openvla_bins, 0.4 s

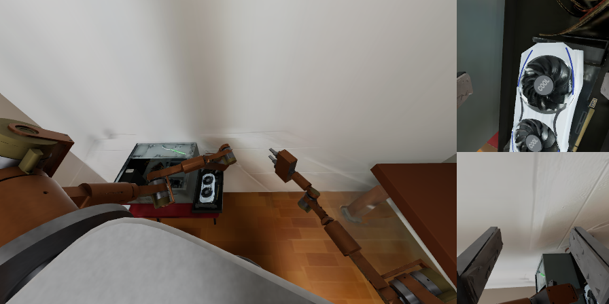R 235 10 840, -45 -58 68, 12 71 69, 44. L -121 121 973, -37 51 78, 92 14 35, 84. Base. Head 23 49. Camera 919, -4 -67 -75

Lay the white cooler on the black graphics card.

128 128 128 128 128 128 134 128 122 119 128 128 128 255 128 128 128 128 128
